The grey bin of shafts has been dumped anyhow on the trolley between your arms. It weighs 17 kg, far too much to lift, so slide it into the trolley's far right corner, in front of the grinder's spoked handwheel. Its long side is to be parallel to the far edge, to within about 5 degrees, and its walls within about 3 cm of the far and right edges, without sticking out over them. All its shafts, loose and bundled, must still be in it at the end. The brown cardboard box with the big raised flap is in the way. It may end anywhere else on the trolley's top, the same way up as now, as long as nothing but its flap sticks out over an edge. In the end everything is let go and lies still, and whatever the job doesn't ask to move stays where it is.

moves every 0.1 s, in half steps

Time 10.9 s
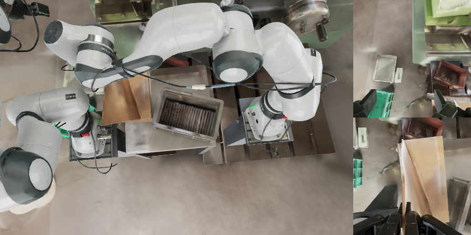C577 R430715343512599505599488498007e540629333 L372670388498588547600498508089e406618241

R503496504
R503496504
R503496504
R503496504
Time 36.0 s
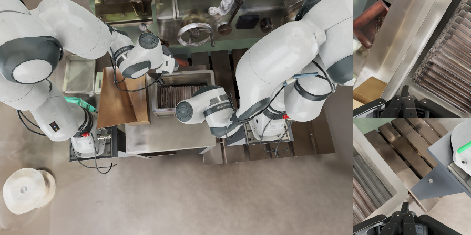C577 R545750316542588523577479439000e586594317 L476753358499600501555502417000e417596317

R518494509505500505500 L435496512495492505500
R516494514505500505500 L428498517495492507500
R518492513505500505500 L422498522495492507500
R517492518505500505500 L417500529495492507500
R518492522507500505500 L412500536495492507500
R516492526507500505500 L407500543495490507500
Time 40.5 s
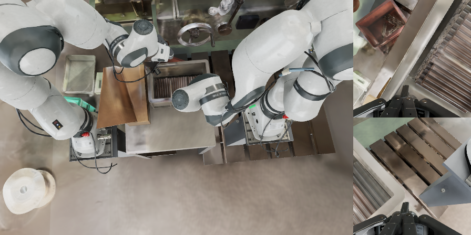C577 R541749330541587527575484436000e585594320 L470752370498600501559501419000e416596321

R478494609513496504500 L423496619
R480494596513496504500 L418496626504496499500e487506532
R480494594513498504500 L414496627504496499500
R500500500500500500500 L500500500500500500500
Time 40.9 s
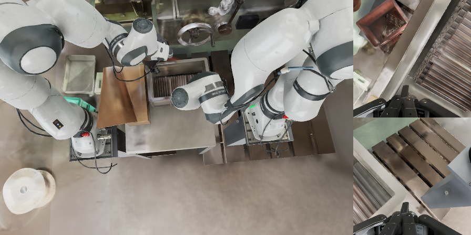C577 R540749333541587529576485437000e584594321 L470752371498600500559501419000e416597321

R500500500 L500500500
R500500498 L497500496
L487500508
L489500506
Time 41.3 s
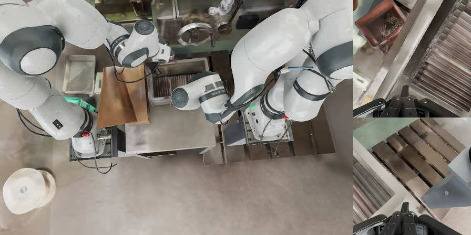C577 R540749333541587529576485436000e584595321 L471752369498600500559501419000e417597321

L490500504
L490500504
R493504497501496504500 L486490512502498498500
R486510498499490508500 L478482526501498494500
R490508504501490506500 L479480532503498493500
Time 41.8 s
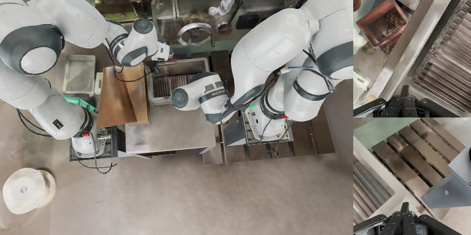C577 R540749333540587529576485437000e584595321 L470752371498600500560501420000e416597321

R497506509503492506500 L483480533503500493500
R503506508503494506500 L487478532505498493500e480492491
R509504505503494506500 L487478534505498493500
R510504502503496504500 L485478537507498493500
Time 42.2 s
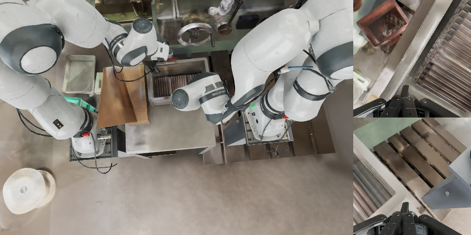C577 R540749333540587530577485438000e584595321 L470752371498600500560501420000e416597321

R512502502503496506500 L486476539507498493500
R512502500503496506500 L486476543507498493500
R512500500503496506500 L485476545507498493500
R510498502505496505500 L483476549507498493500
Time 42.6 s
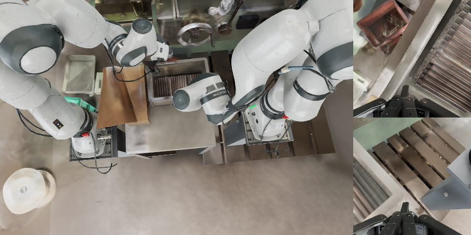C577 R542750333541586530577485438000e584595320 L470752371499600501560501420000e416597321

R510496502505496507500 L484474553509496493500
R511494506505496507500 L483474561509496493500
R511494508505496507500 L480472568509496491500
R510492513505498507500 L479472574511496490500
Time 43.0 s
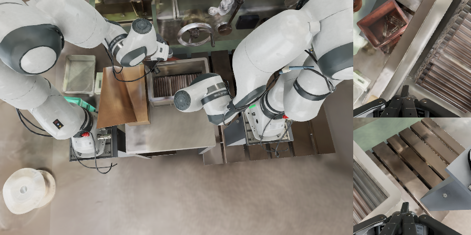C577 R543750333541586530577484438000e585594320 L470752371499600501560501420000e416597321

R508492515505498507500 L478472582511496490500
R507492517507498507500 L477470589511496490500
R505492521507498507500 L476470595511496490500
R504494524507498505500 L475470597511496490500
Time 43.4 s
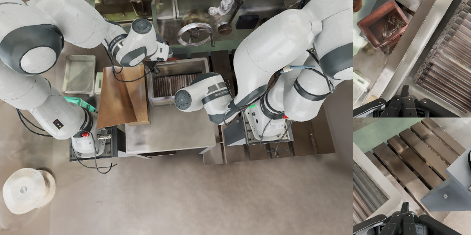C577 R543749334541586531577485438000e585594320 L470752371499600501560501420000e416597321

R502494524507498505500 L475470597513496490500
R500494526507498505500 L475470599513496490500
R499494531507498505500 L475470601513496490500
R497494535507500505500 L475470601513496490500
R496494539507500505500 L475470603513496492500
R493494544509500505500 L475470603513496492500
R491494548509500505500 L476470605513496492500
R488494556509500505500 L474470607513498492500
R483494563509500505500 L474470609513498492500
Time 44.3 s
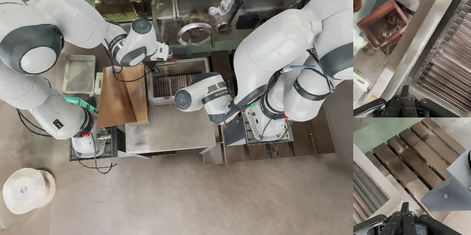C577 R543749334541586531577485438000e585594320 L470752371499600501560501420000e416597321

R480494570509500505500 L473470613513498492500
R475494577509500505500 L472470618513498492500
R474494583509500505500 L472470622513496492500
R473494585511500504500 L472470620513496492500
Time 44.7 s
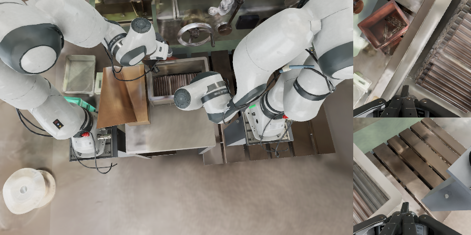C577 R542749335541586530576486437000e585594321 L469752373499600501559502420000e416597321

R471494587511500504500 L474472617511496492500
R471492589511500504500 L470472622511496492500e487502522
R471492589511500504500 L472472622511498492500
R472492591511498504500 L471472624511496492500e487502520
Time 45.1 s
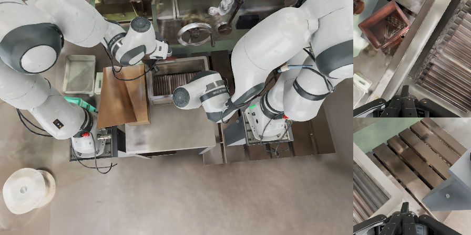C577 R542750336541586530576486436000e584595321 L469752374500600502559502419000e416597322

R472490591511498504500 L469472628511496492500
R472490591511498504500 L471474624511496492500
R500500500500500500500 L500500500500500500500
R500500500 L500500500
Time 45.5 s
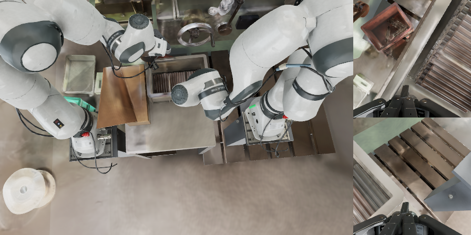C577 R540750338541586530575487436000e583595322 L468751377500600502559502419000e415597322

hold
hold
hold
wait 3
R498482490 L503476495
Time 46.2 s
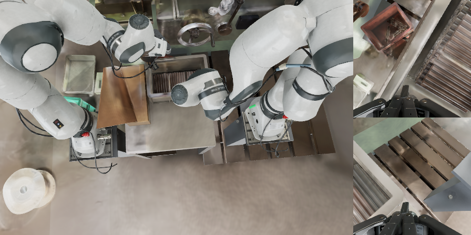C577 R540750338541586530576486436000e583595322 L468751377500600503559502419000e416597322

R498466484 L509454491
R497428482499498504500 L497410494500492500500
R496396484496496511500 L483370497500486500500
R503374504491490520540 L442354507500468498540
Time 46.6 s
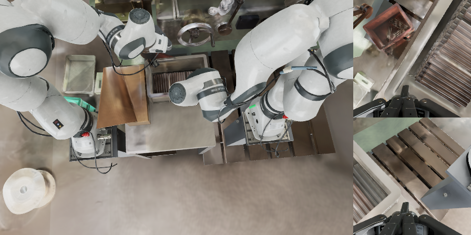C577 R540745336542586528575484436000e587594320 L469745377499600502560502420000e412595318

R512362522486486528540 L409354512500454498540
R529366544479480536540 L375374515498442498540
R541374558476476538540 L353398515498436498540
R549386571472472541540 L342418512498432498540
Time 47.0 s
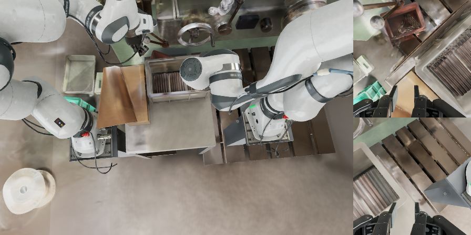C577 R539724342528594521583488445038e618592317 L453725382499600501581501441034e395591304

R552396575468468541540 L338432511500430498540
R553410579468468539540 L337444507500430500540
R553420583467468537536e677584469 L337450503500432500540
R546438578474472530526e627568470 L352460497502440500533
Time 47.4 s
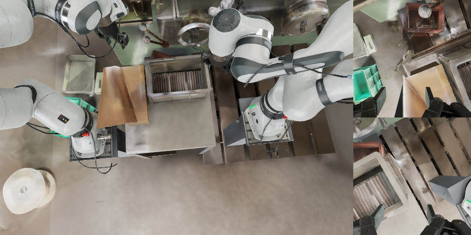C577 R545710355509599507592494460077e645600315 L430718386500600499596499473070e385592293

R540452573479478523516 L367468490502448500524
R531468558488486516507 L396478484502460502515
R524480549493490509500 L420486480502470502506
R515488534499496504500 L451490481502482502500
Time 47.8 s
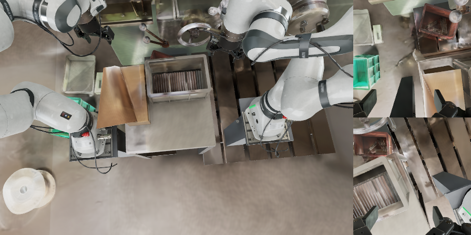C577 R549705362500600499595499468088e653605312 L415715386501600499600499493089e382593286

R510494525 L471494484502490502500
R509496517 L484494486
R508498515 L488494488
R508498515 L488494490
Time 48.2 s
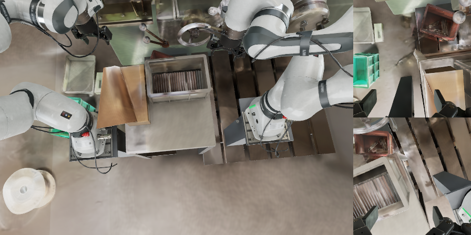C577 R549704363500600498595500469088e653605312 L414715386502600499600498495089e381594284

R508498515 L488494490
R508498515 L491494491
R506498511 L493494493
R503498506 L497496496
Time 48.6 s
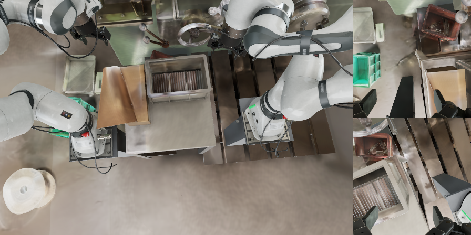C577 R550704365500600500595500469088e654605312 L413714385501600500600499496089e381594282

hold
hold
hold
hold
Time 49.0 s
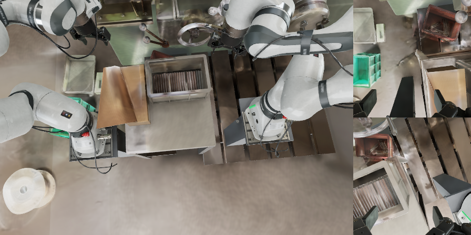C577 R550704365500600500595500469088e654605312 L413714384501600500600499496089e381594281

hold
hold
hold
hold
hold
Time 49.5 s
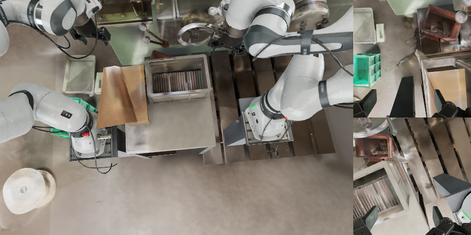C577 R550704365500600500595500468088e654605312 L413714384501600500600499496089e381594281

hold
hold
hold
hold
L501498504
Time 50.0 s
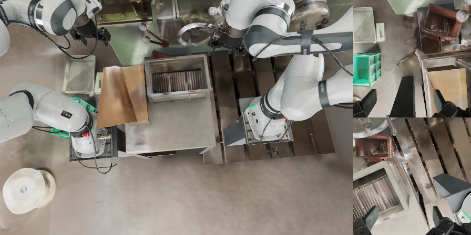C577 R550704365500600500595500468088e654605312 L412714384500600500600500496089e381594281

L501498504
L501498504
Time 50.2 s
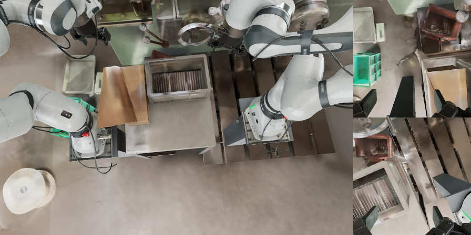C577 R550704365500600500595500468088e654605312 L412714384500600500600500496089e381594281

done
